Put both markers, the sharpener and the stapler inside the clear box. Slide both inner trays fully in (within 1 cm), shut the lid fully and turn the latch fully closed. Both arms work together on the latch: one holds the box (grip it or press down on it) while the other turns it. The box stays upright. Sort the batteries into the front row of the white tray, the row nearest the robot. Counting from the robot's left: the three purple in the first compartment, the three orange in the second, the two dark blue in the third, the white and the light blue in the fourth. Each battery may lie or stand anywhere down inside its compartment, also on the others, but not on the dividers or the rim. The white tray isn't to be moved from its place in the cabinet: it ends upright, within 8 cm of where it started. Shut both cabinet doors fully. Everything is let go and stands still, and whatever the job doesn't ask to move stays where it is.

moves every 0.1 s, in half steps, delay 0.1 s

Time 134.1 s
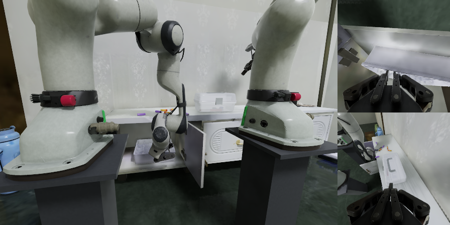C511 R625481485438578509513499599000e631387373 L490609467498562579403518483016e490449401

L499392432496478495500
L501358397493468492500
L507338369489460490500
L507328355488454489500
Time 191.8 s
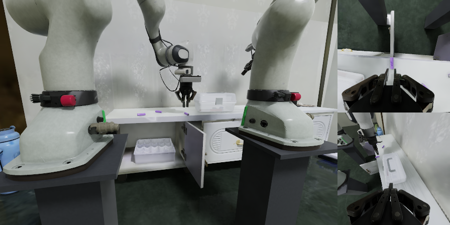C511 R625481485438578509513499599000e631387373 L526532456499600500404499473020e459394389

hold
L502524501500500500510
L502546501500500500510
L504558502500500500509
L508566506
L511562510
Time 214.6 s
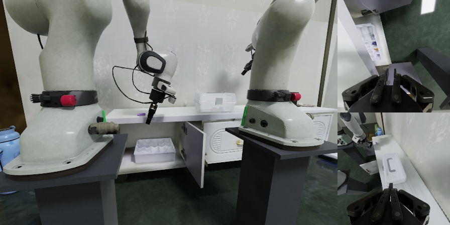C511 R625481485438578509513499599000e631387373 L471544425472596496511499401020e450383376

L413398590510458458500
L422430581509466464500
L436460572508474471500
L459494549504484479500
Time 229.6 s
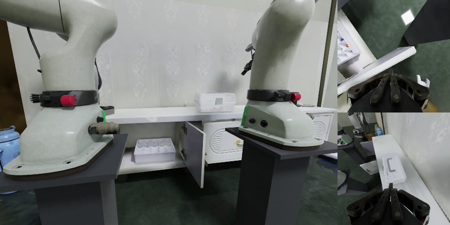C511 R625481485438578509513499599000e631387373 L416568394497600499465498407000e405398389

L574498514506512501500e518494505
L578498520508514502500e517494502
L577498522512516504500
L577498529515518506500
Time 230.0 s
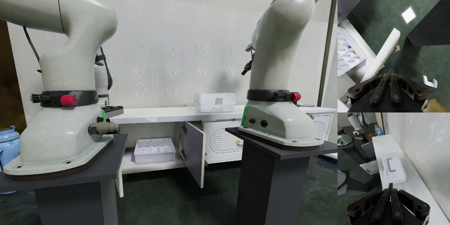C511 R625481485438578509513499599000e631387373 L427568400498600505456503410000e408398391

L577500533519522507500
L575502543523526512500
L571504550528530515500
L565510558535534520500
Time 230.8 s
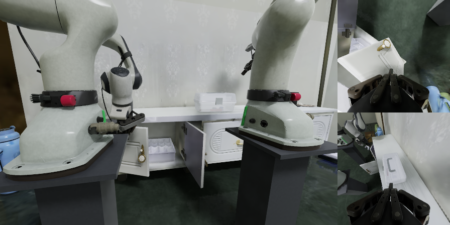C511 R625481485438578509513499599000e631387373 L446571422487589543427521435000e419402399

L524528562542532533500
L512528556538526531500
L502530553532522530500
L491530543524516528500
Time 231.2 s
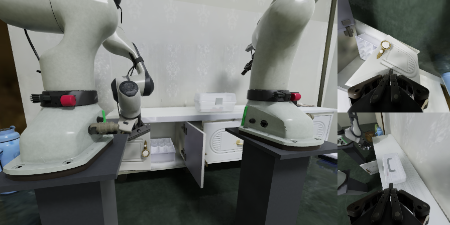C511 R625481485438578509513499599000e631387373 L451573433483574565417524451000e427410407

L486528536517512524500e552552534
L483520520508510520500e541532521
L480512512503508515500
L478502511503504513500
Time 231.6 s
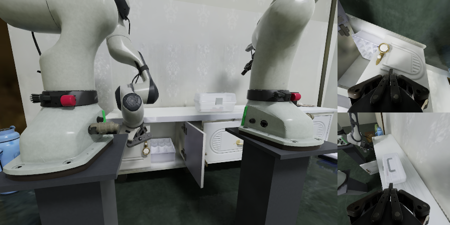C511 R625481485438578509513499599000e631387373 L452577436482568571413522456000e432417412

L477496510502502510500
L477496510502502510500
L477496510502502510500
L477496510502500510500
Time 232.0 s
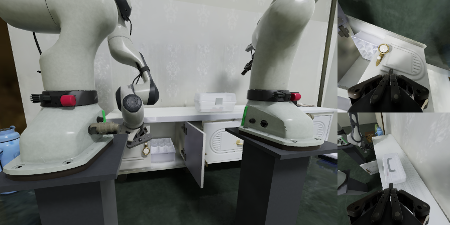C511 R625481485438578509513499599000e631387373 L452577436482568571412521457000e433418413

L478496511503500508500
L481494510502498505500
L483494511502498505500
L483494511502498505500
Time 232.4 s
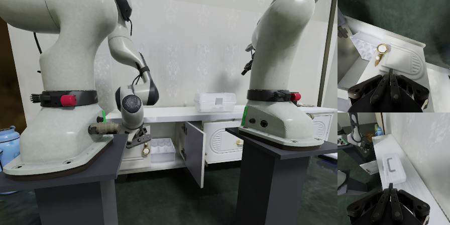C511 R625481485438578509513499599000e631387373 L452577436481568571412520458000e435417413

L483494511502498505500
L483494511502498505500
L483494511
L483494511
L483494511
L483494511
L483494511
L510490489500496504500
L534486468497496501500
L584476451492492498500
L629470434485492494500e563472483
L658464429481492493500e573464477
L672458433478492491500
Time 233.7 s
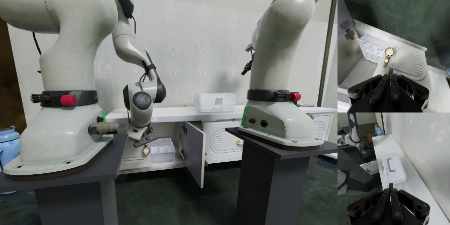C511 R625481485438578509513499599000e631387373 L466574431480571568414521453000e439416412

L672450447476490490500
L668444458476488490500
L657430475478484491500
L652420484478482491500
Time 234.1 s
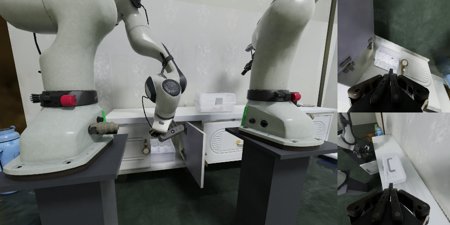C511 R625481485438578509513499599000e631387373 L493568425481578560419521446000e448413409

L632398510482478491500e525432448
L614380532488476489500e516422438
L618380543489478486500
L630386540490480484500
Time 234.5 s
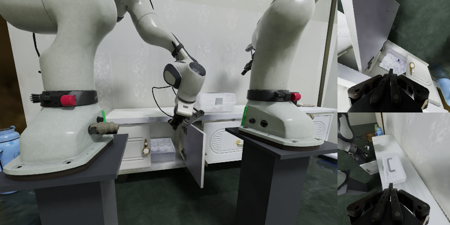C511 R625481485438578509513499599000e631387373 L512554430477582552427522435000e451407405

L649414521482482482500
L665440502473480482500
L659488472460472486500e561552520
L648528448449464494500e575586539
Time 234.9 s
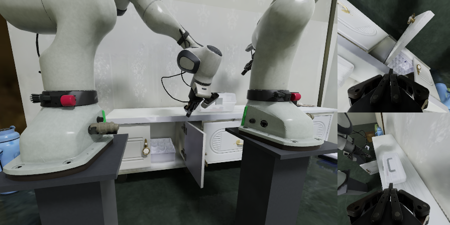C511 R625481485438578509513499599000e631387373 L533540436479587545437523426000e456406402

L607580436447462502500
L571620433449464507500
L539636441458474507500
L523632451465480507500
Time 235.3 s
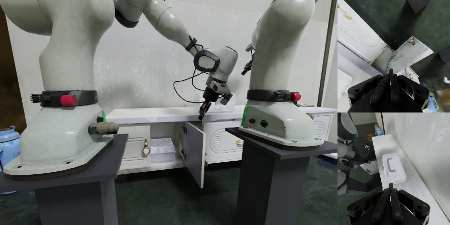C511 R625481485438578509513499599000e631387373 L544551430471593524451507413000e465417406

L518608462473488504500
L517582471481492502500e533564510
L507550470484494501500e519532503
L495528466484494501500
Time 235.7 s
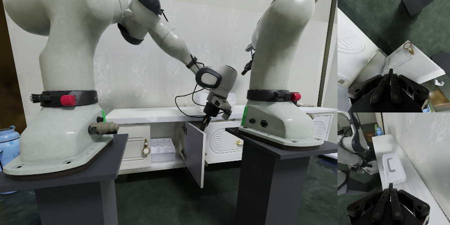C511 R625481485438578509513499599000e631387373 L543568427467593515455499411000e469430410

L482512461484494501500
L471508460484494501500
L457510457483494502500
L445510454482496504500
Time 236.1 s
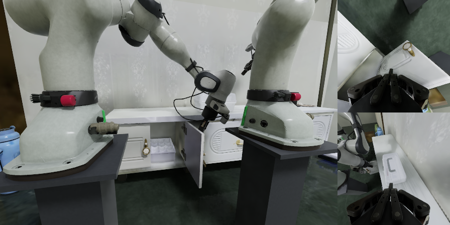C511 R625481485438578509513499599000e631387373 L539571426464592512457496410000e470432411

L433510456484496505500
L424508461486498506500
L415506469491502509500
L407504479494506511500e478462495
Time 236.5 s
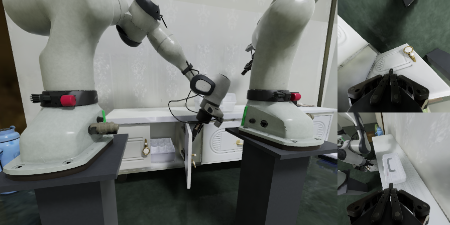C511 R625481485438578509513499599000e631387373 L528575423459591509459490409000e467432412

L403502495501510512500e485456490
L405498509507516513500
L411496524513520514500
L418496532516524513500
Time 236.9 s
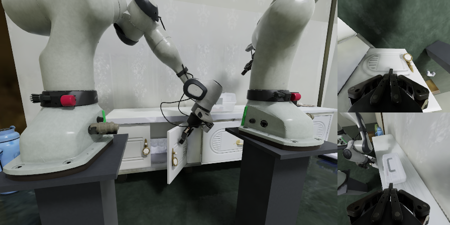C511 R625481485438578509513499599000e631387373 L513578426452587513456489411000e465430412

L428498539519526515500
L435500543522528514500
L446500548524528515500
L455502549526528516500
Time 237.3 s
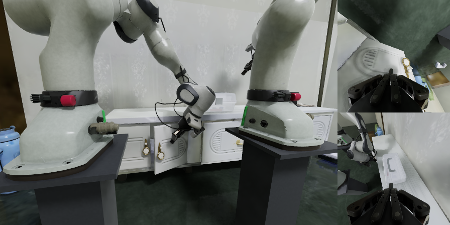C511 R625481485438578509513499599000e631387373 L502582436448580529445494417000e466430412

L467500546525524513500
L478502538523522512500
L489502526518518509500e533500483
L494506517512514506500
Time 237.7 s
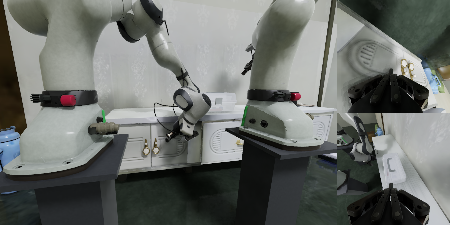C511 R625481485438578509513499599000e631387373 L496583444446572544436499423000e470431410

L496502516512510504500
L496500516508506502500
L496500516504504500500
L496498516
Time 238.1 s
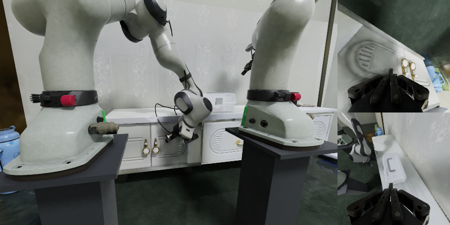C511 R625481485438578509513499599000e631387373 L496583444446570548433499426000e473431409

L496498516
L496498516
L496498516
L496498516
L496498516
L496498516
L496498516
L496498516
L496498516
R500500500500500500540 L499484488504502497520
R500500500500500500540 L501470460504502497520
R500500500500500500540 L497446436504502497519
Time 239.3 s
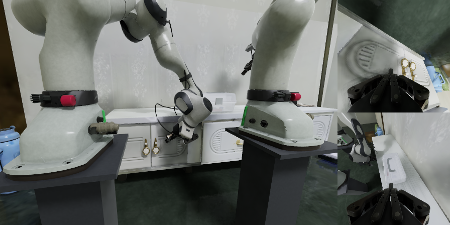C511 R625481485438578509513499599013e631387373 L496583442446569548433499426014e474430408

R500500500500500500537 L495418419503502499505
R500500500500500500524 L481388416
R500500500500500500510 L463366420
L448368430
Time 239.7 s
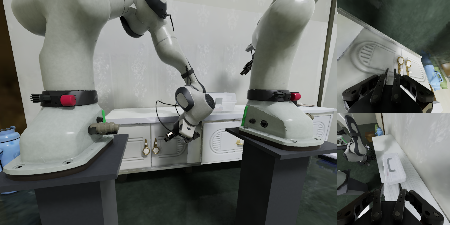C511 R625481485438578509513499599050e631387373 L497574435447568551431501427020e472422405

L441376440
L443400448496496498500
L451422450495496497500
L463444449493496496500e474426450
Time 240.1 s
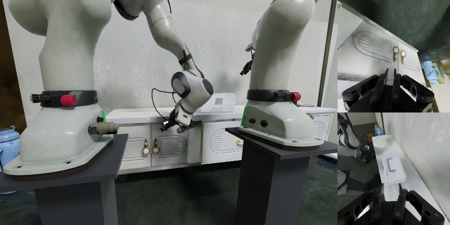C511 R625481485438578509513499599050e631387373 L491558432447567553431503428020e468409399

L471456451491496495500e478438455
L480468456492496498500
L485478463492496498500
L489486465492496498500
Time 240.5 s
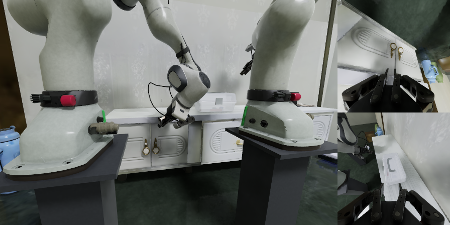C511 R625481485438578509513499599050e631387373 L488554431447567553431503427020e466403396

L493490465490496497500
L493492465490496497500
L492492467492496498500
L493488474494498499500
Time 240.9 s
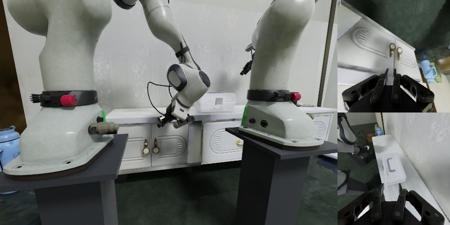C511 R625481485438578509513499599050e631387373 L488554428447568551432502426020e466402395

L497488485
L497492492
L498496499
hold
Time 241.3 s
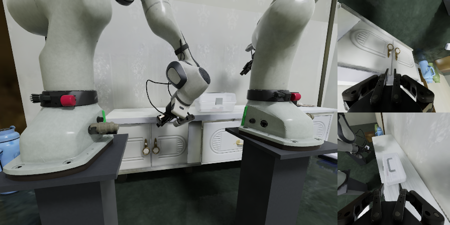C511 R625481485438578509513499599050e631387373 L487552426447569550432501426020e465400393

L500504500
L502506501
L503506499
L503506499
L503506499
L503506499
L503506499
L503506499
L503506499
L503506499
L503506499
L504504502
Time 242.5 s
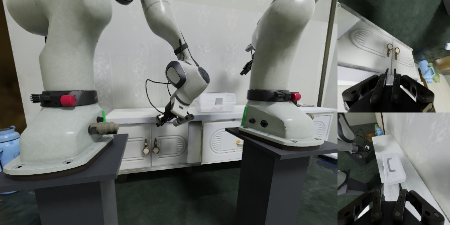C511 R625481485438578509513499599050e631387373 L487553426447569549433501426020e465400393

L504502502
L504502505
L504500505
L503500504
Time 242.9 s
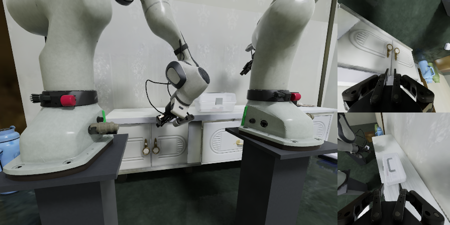C511 R625481485438578509513499599050e631387373 L487553426447569549433501426020e465400394

hold
hold
hold
hold
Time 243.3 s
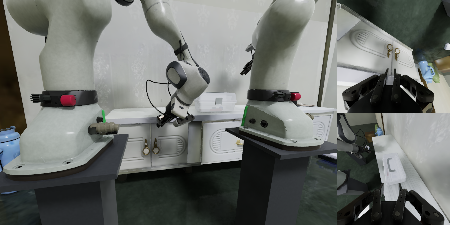C511 R625481485438578509513499599050e631387373 L487553426447569549433501426020e465400394

done
